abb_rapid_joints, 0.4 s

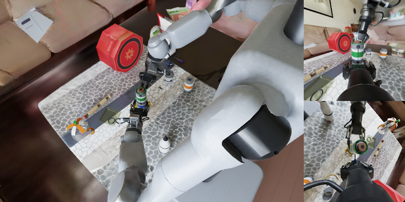R joints 5 55 -71 84 -6 -18 -46, 494 -70 124, 17 20 -96, 81 52 25, 12. L joints 37 -55 44 -68 -39 -26 14, 462 -18 105, 49 -83 -26, -86 -51 0, 56. Camera 28 449 992, 36 -46 -82, -79 -62 0
T_ROB_R: MoveAbsJ [5.4,55.4,-70.9,84.3,-5.8,-17.8,-46.4], vmax, fine, tool0;
T_ROB_R: g_MoveTo 12.0;
T_ROB_L: MoveAbsJ [36.8,-55.3,44.1,-68.3,-39.4,-26.1,13.7], vmax, fine, tool0;
T_ROB_L: g_MoveTo 55.8;

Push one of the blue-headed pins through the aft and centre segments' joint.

T_ROB_R: MoveAbsJ [4.8,56.7,-70.8,85.7,-5.6,-19.0,-46.1], vmax, fine, tool0;
T_ROB_R: g_MoveTo 0.0;
T_ROB_L: MoveAbsJ [36.7,-55.6,44.0,-68.2,-39.4,-26.7,14.0], vmax, fine, tool0;
T_ROB_L: g_MoveTo 14.7;
